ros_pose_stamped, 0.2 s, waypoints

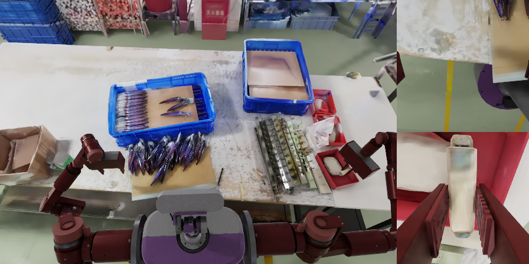R 359 -766 96, -1 0 -100, -94 -35 1, 19. L 384 398 146, 2 -1 -100, 0 -100 1, 92. Camera -144 -26 1221, 57 0 -82, -3 -100 -2
right_pose: {position: {x: 0.3587, y: -0.7663, z: 0.0956}, orientation: {x: 0.821, y: -0.570, z: -0.003, w: 0.005}}
right_gripper: {position: 0.0193}
left_pose: {position: {x: 0.3838, y: 0.3985, z: 0.1461}, orientation: {x: 1.000, y: 0.001, z: 0.009, w: 0.006}}
left_gripper: {position: 0.0920}

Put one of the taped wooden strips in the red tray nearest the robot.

right_pose: {position: {x: 0.3557, y: -0.7754, z: 0.0967}, orientation: {x: 0.821, y: -0.571, z: -0.002, w: 0.004}}
right_gripper: {position: 0.0000}
left_pose: {position: {x: 0.3837, y: 0.3977, z: 0.1461}, orientation: {x: 1.000, y: 0.000, z: 0.009, w: 0.006}}
